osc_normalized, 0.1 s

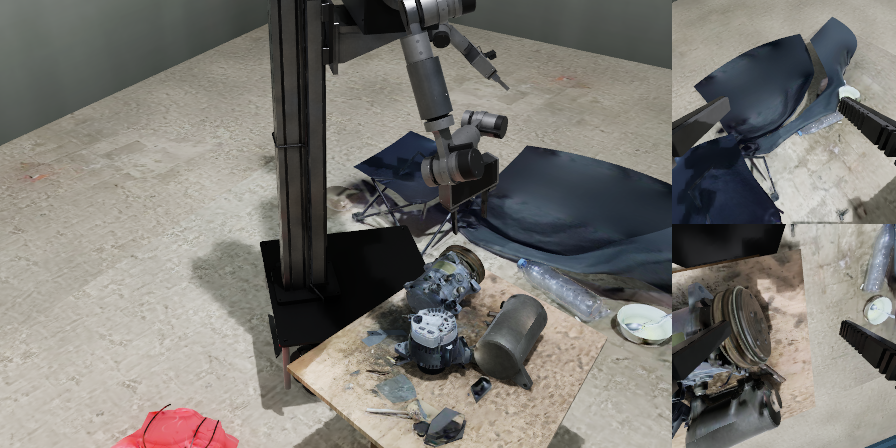R 266 -233 187, 14 6 -99, 92 37 15, 92. L 586 399 285, 73 2 -68, 1 -100 -3, 92. Base. Camera -388 -1745 1281, 16 81 -56, 98 -19 0

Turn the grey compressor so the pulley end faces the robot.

[-0.185, -0.030, -0.022, -0.045, 0.064, 0.155, -1.00, 0.000, 0.000, 0.000, 0.000, 0.000, 0.000, -1.00, 0.000, 0.000, 0.000]
